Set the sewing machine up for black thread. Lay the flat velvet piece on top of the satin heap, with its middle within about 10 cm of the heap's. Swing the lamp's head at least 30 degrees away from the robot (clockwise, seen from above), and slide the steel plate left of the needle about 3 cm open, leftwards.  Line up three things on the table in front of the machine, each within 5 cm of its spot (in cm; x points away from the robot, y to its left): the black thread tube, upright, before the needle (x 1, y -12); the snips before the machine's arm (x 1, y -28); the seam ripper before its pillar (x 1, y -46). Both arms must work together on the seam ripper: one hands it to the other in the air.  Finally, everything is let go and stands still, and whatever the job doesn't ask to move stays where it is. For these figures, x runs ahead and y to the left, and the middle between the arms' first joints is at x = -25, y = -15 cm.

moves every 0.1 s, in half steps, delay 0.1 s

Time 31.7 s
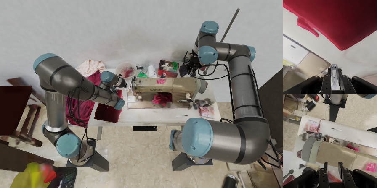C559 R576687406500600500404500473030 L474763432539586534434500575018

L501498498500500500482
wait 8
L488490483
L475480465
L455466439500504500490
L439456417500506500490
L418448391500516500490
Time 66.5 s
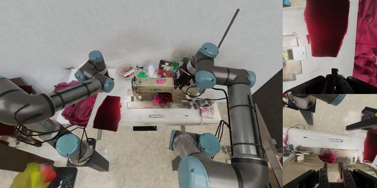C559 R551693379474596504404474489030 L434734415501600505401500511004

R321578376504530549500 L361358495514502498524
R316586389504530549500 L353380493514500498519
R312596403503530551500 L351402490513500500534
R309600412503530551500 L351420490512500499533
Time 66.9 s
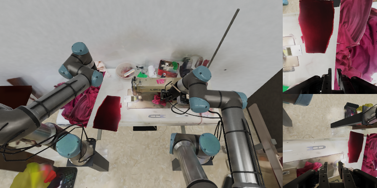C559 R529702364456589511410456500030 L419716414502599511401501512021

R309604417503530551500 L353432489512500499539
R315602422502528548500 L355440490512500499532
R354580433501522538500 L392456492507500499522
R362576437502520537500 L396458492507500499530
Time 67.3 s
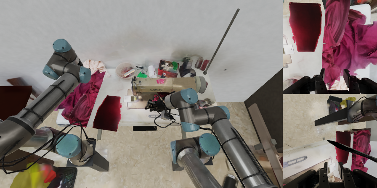C559 R507714356441579519422439510030 L401707413502599516401500512054

R388562446501516530500 L427472494504500500520
R387564449501516530500 L420470493505502498514
R404554454500514527500 L442478495504502500514
R397560455502516528500 L442478495504500500513
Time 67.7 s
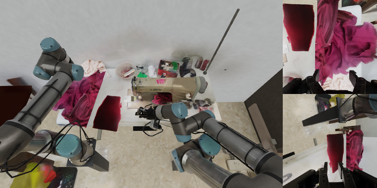C559 R492722350433570524431429515030 L391703413503598519401500512077

R412552458503514526500 L459484497503500499507
R396564454503516530500 L457484496503500499507
R414554461503514526500 L468488497503500499507
R414566466506516532500 L476492499
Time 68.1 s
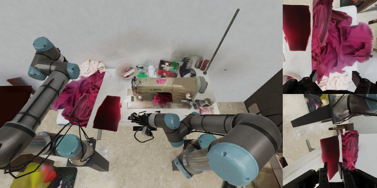C559 R479730345427561530442421519030 L385701412503598520401501513087

R432562470507514530500 L485494499
R424584468513518540500 L491496500
R430604469521520551500 L496498500
R435622469527522561500
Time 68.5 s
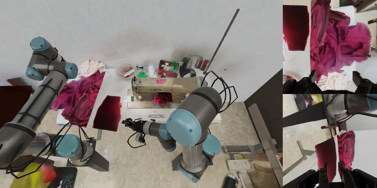C559 R471737342422551536452414519030 L383700412503598521401501513086

R446636473533524568500
R460644473535524572500
R474640476535522569505
R488628476531520563505
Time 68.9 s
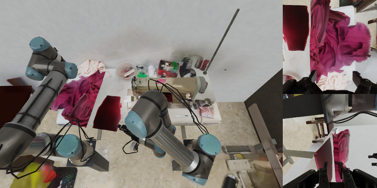C559 R461753340416522550480402509030 L383700412503598521401501513086

R497592480522514545505
R502560487514510530505
R503534490507506517500
R503518495503502508500
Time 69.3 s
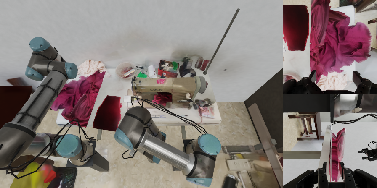C559 R460763338417503555497400501035 L383700412503598521401501513086

R502508496
R501504498
hold
hold
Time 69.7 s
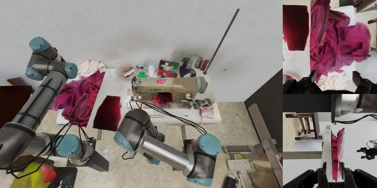C559 R461765338417500556500400500035 L383700412503598521401501513086

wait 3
R486498511
R471498521
R455500531500502500494
R444500539500502500494
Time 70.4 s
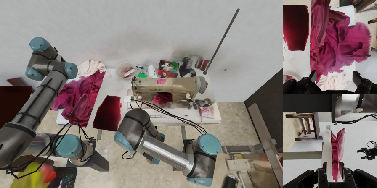C559 R459765339417500556500400500035 L383700412503598521401501513086

R439500541500502500492
R437498544
R438498543500500500494
R438498543500500500495
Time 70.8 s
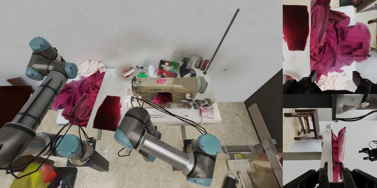C559 R453765343417500556500400500028 L383700412503598521401501513086

R452498532
R468498524
R481498515500500500476
R489498508500500500476
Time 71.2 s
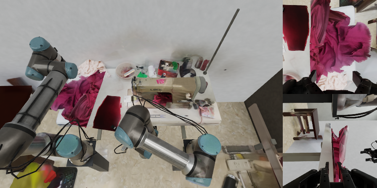C559 R446765347417501556500400500023 L383700412503598521401501513086

R496500504500500500476
R496500503
R499500502500500500491
hold
